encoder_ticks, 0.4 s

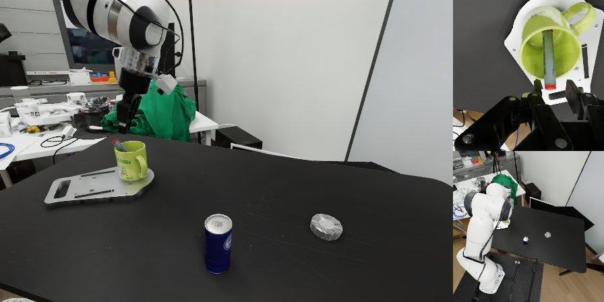R joints -22 35 31 -109 4 134 -102, 599 141 175, -11 31 -94, -96 -27 3, 34. Camera 43 -263 408, 89 17 -43, 20 -98 3
1802,2442,2405,811,2089,3576,887,34

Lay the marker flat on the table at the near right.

1785,2418,2420,778,2120,3592,858,33
